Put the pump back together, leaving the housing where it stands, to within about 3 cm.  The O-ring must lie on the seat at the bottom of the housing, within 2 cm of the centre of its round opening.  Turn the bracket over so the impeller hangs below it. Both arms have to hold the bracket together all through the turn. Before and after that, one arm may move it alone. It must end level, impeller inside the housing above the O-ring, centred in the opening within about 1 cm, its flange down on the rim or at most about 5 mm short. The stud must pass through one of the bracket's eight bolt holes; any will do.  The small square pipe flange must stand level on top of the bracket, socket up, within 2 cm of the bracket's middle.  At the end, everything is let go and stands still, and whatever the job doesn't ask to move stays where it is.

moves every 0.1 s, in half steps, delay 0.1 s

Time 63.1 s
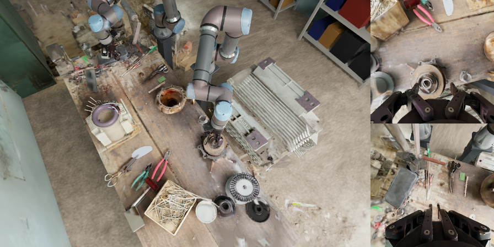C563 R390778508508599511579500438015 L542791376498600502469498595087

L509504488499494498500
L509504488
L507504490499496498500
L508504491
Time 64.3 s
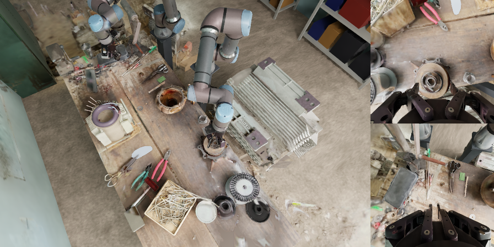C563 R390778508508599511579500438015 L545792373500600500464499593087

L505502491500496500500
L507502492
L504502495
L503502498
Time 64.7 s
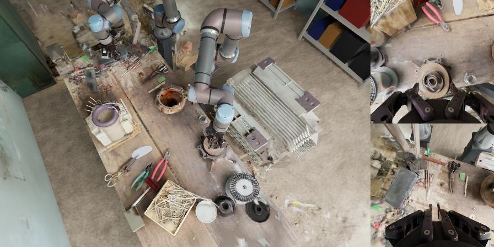C563 R390778508508599511579500438015 L545792372500600500463500593087

L502504499
hold
hold
hold
hold
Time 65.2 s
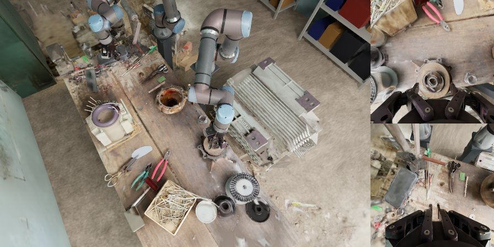C563 R390778508508599511579500438015 L546792372500600500463500593087

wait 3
L500508500
L501516502
L501524502
L501522502
L501524502
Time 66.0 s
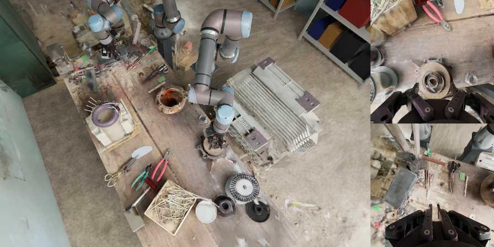C563 R390778508508599511579500438015 L546794372500600500462500593087

L501524502
L501524502
L501524502
L500522500
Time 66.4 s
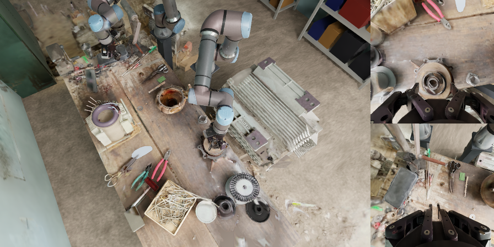C563 R390778508508599511579500438015 L546796372500600500462500593087

L500520500
L500518500
L500518500
L501516502
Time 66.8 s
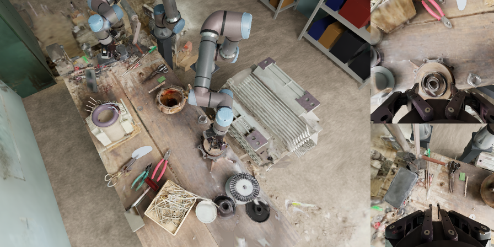C563 R390778508508599511579500438015 L546799372500600500462500593087

L501514502
L501514502
L501512502
L500510500
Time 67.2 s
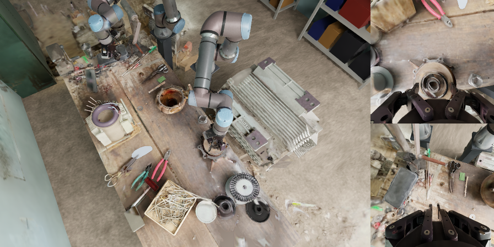C563 R390778508508599511579500438015 L546800372500600500462500593087

L500510500
L500510500
L500510500
L500510500
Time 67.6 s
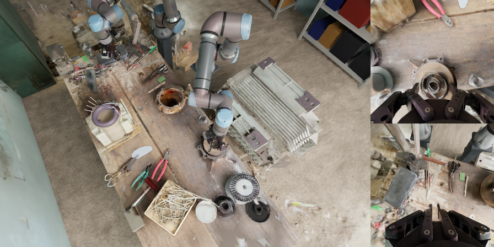C563 R390778508508599511579500438015 L546801372500600500462500593087

L500510500
L501510502
L501510502
L500510503
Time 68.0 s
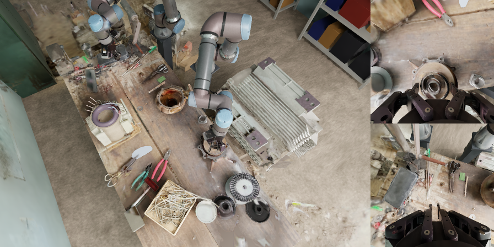C563 R390778508508599511579500438015 L546802372500600500462500593087

L500510503
L498508501
L500506500
L500504500500500500460
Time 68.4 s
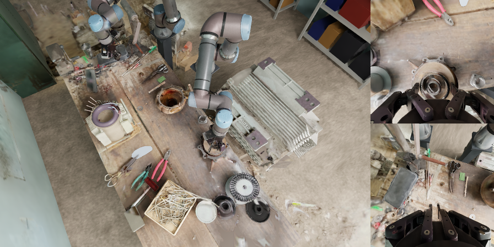C563 R390778508508599511579500438015 L546803372500600500462500593087

L500502500500500500460
L500502500500500500460
hold
L498500501500500500460
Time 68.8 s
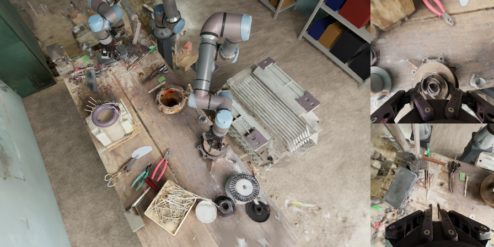C563 R390778508508599511579500438015 L546803372500600500462500593075

L500502503500500500460
L498502501500500500460
L500502503500500500460
hold
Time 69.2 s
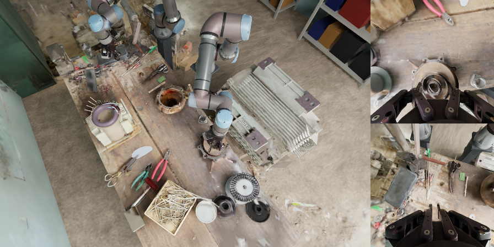C563 R390778508508599511579500438015 L546803372500600500462500593071

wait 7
L500496503
L500492503
L500484503
L500476503
L498470501
L499462498
L499464496
L498466491
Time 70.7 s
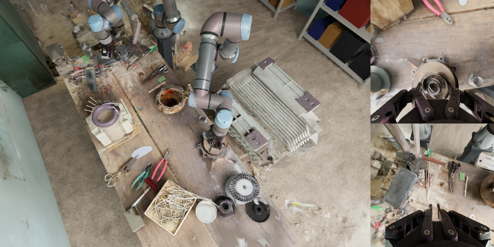C563 R390778508508599511579500438015 L546803373500600502462498593071

L497472492
L498478494
L498478494
L498480494
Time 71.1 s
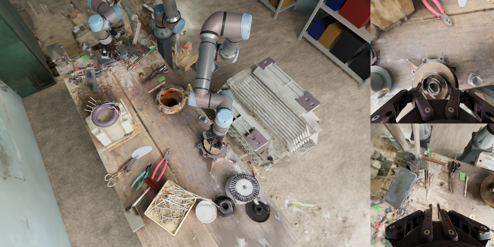C563 R390778508508599511579500438015 L546801373500600502462498593071

L498480494
L498482494
L498482494
L488478497496496501490
L477476503496492501490
L475476504496492501490
L468476507496488501490
L465476510496488501490
L459476512496486501490
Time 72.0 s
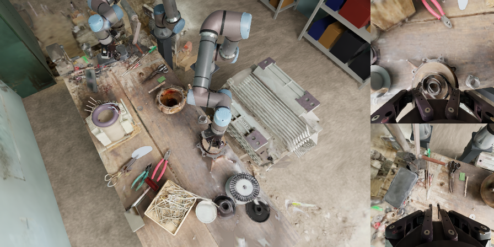C563 R390778508508599511579500438015 L544800374500600502459499591071

L465478510496488501490
L463480511497488500490
L463482511497486500490
L459484512497486500490
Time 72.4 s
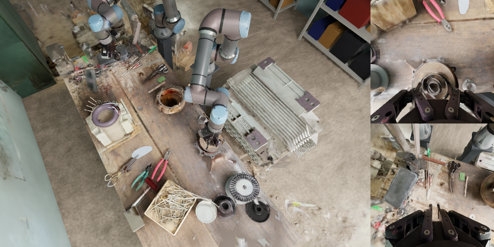C563 R390778508508599511579500438015 L539799376500600501454499589071

L463484511496486501490
L463484511496486501490
L463484511496488501490
L465486510496488501490
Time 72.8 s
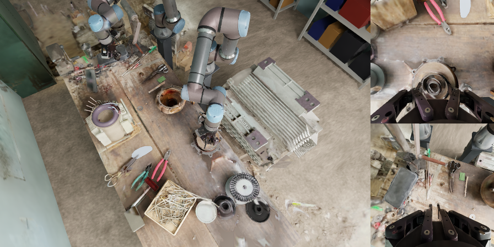C563 R390778508508599511579500438015 L535799378500600501449499586071

L465486510496488501490
L470486508496490501490
L472486506496490501490
L474488505497492500490
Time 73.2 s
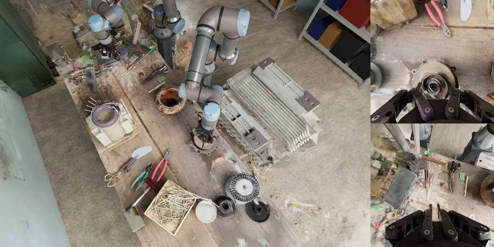C563 R390778508508599511579500438015 L531800380500600501445499583071

L475488504497492500490
L477490503498492501490
L480488503497494502490
L486492501
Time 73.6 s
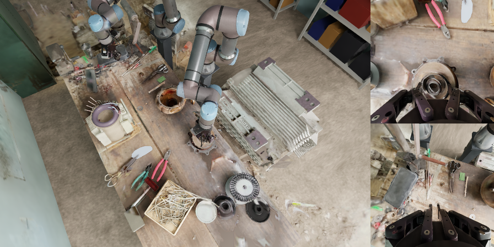C563 R390778508508599511579500438015 L529800381501600501442499581071

L489494499
L492496496
L494496495
L494498495
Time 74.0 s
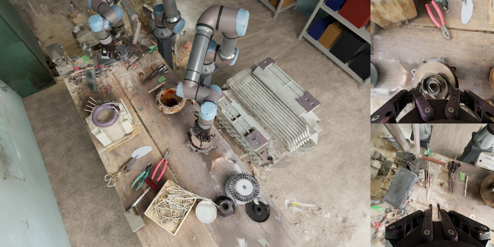C563 R390778508508599511579500438015 L528801382500600501441499581071

L495496496
L496498495
L496498495
L496498495
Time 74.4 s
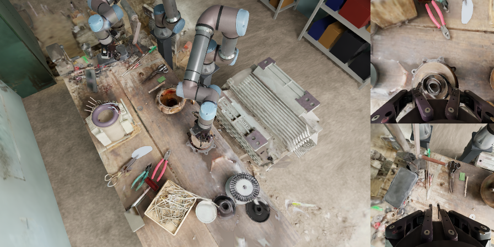C563 R390778508508599511579500438015 L528801382500600501441499581071

L496498495
L496498495
L496498495
L496498495
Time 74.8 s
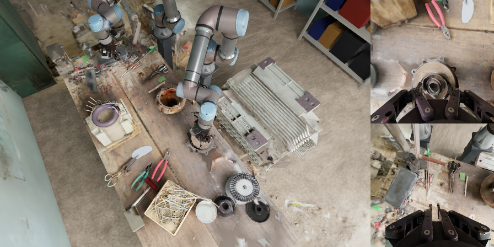C563 R390778508508599511579500438015 L528802382500600501441499581071

L496498495
L496498495
L496498495
L496498495
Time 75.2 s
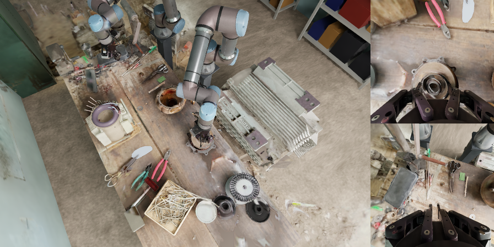C563 R390778508508599511579500438015 L528803382500600501441499581071

L496498495
L496498495
L498498497
L498498497499500498517
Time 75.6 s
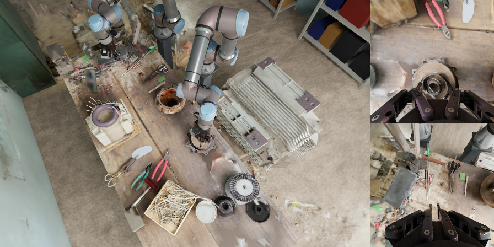C563 R390778508508599511579500438015 L527803382500600500441500581071

L498498497499500498517
L498498497499500498517
L498498497500500500517
L498498497500500500517
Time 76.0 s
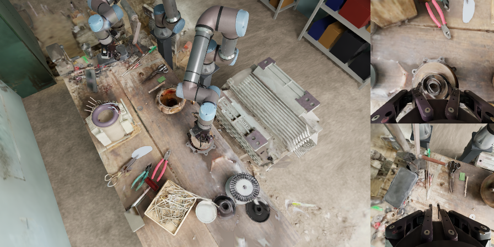C563 R390778508508599511579500438015 L527803381500600500441500581078

hold
hold
hold
hold
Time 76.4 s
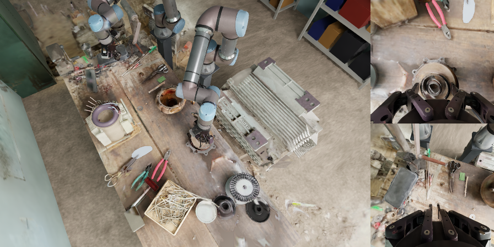C563 R390778508508599511579500438015 L527803381500600500441500581088

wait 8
R508500491499500498500 L500490500
R517502482498500497500 L500478500
R524502476496500495500 L500466500
R531504468495498494500 L500456500
R525504473495498494500 L500462500
R526504472495498494500 L503464498500498503500
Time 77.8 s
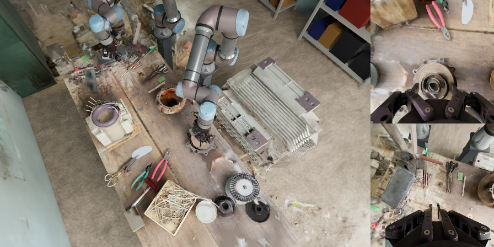C563 R392778506510599509579498438015 L527800381500600500441500581088

R527504469495498494500 L508468497501498504500
R530504467495498494500 L511468494502496506500
R533504464495500494500 L515468493505496506500
R534506462495500494500 L515468493505496506500
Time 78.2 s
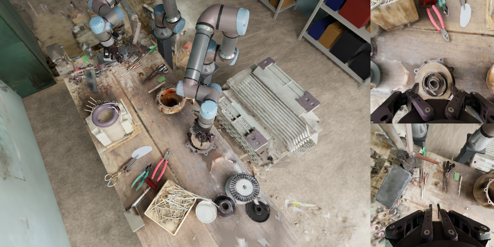C563 R396779502512599507579495439015 L527797381499600501440498580088

R535506460495500494500 L517468492506496508500
R535506460495498494500 L517470492506496508500
R534504462495498494500 L517472492506496508500
R535504463495498494506 L518478491506494508490
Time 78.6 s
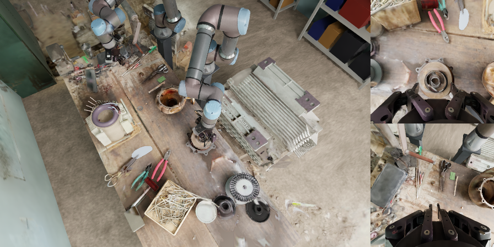C563 R400779498515599506579492439015 L529793380496600503439495579088

R535504463495498494506 L518482491507494510490
R534504462495500494506 L520486490509492508490
R534506462494500495506 L523490490510492510490
R535506460494500495500 L524492489510492510495
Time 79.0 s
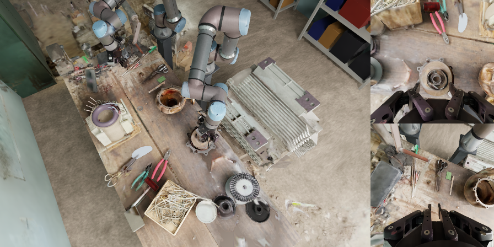C563 R404780494517598504579488440021 L531791379492599506437490577080

R535506460492498493500 L524492489509492511500
R535504460494498492500 L524492489509494511500
R535504460494498492500 L524492489509494511500
R535504463495498494500 L524492489509494511495
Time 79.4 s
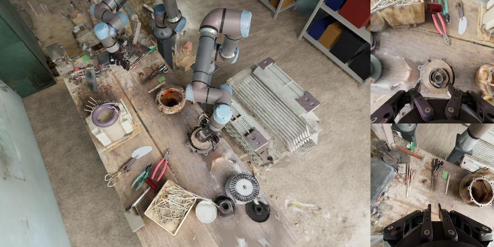C563 R408780489520598501579485441021 L534790378487599510435485575078

R535504463495498494500 L524492489509494511495
R536506462495498494500 L524494489510492510495
R535506460495500494500 L524494489511492511490
R535506460495500494500 L524494489511492511500
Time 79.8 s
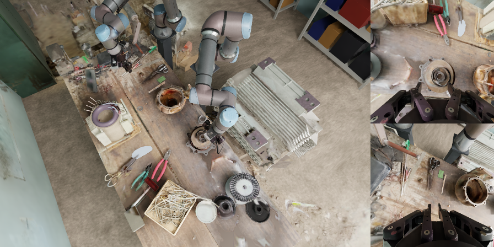C563 R412781485523597499579481442021 L536789376483598513434479572074

R535504460494500495500 L524492489510492513500
R535504460492498493500 L524492489509492511500
R536504462492498493500 L524492489509492511504
R536504462494498492506 L524492489509494511496
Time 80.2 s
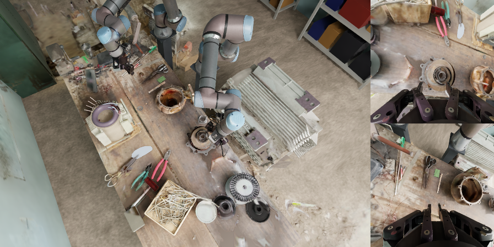C563 R416781480525597497578478442021 L539788375477596516433473569068

R536506462495498494506 L524492489509494511500
R535506460495500494506 L524492489509494511500
R535506460495500494506 L524492489510492510500
R535504460495500494500 L523492490510492510500
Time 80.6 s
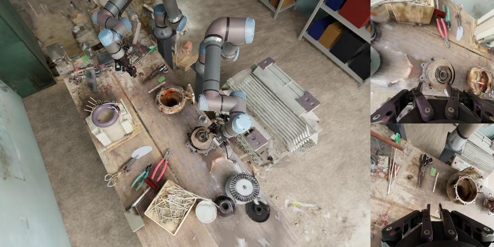C563 R420782476528596495578474443026 L542787374473594519432467566066

R535504460495498494500 L524494489510492510500
R535504463495498494500 L524494489510492513500
R535504463494498492500 L524494489510494513500
R535506463492498493500 L524492489510494513500
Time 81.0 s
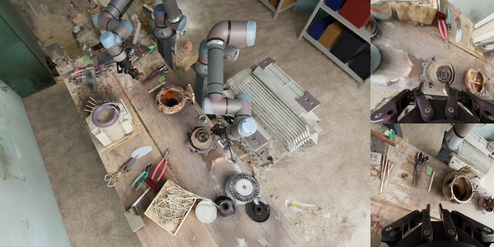C563 R424782471530595493578471444027 L544787373468592522432461562064

R536506462492498493500 L524492489509494511500
R535506460494498495500 L524492489509492511500
R535506460495500494500 L524492489509492511500
R535504460495500494500 L524492489509492511500
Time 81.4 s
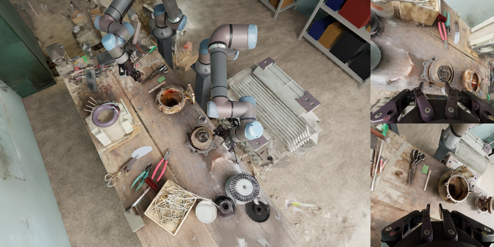C563 R428783467533594490577467446027 L547786371463590525432456559064

R536504462495500494500 L524492489510492510500
R536504462495498494500 L524492489510492510500
R536504462495498494500 L523494490510492510500
R536506462494498492505 L523494490509494511491
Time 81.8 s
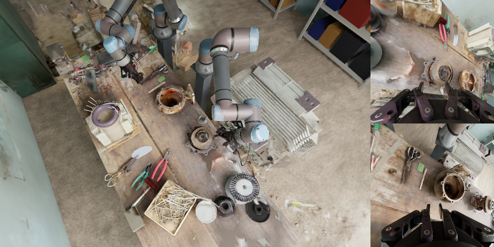C563 R432783463535593488576464446027 L550785370458587527432451555064

R535506460494498492505 L523494490510494513491
R535506460494498492505 L524494489510494513491
R535504460495500494505 L524494489510492513490
R536504462495500494500 L524494489509492511495
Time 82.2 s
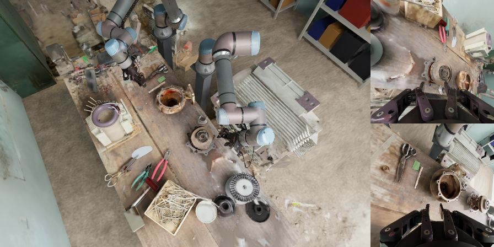C563 R436784458538591486576461448031 L552784369453584529433445551057

R536504462494500495500 L524494489509492511500
R536504462494498495500 L524494489509492511500
R535506463494498495500 L523494490509492511500
R535506463495498494500 L520498490510494510492
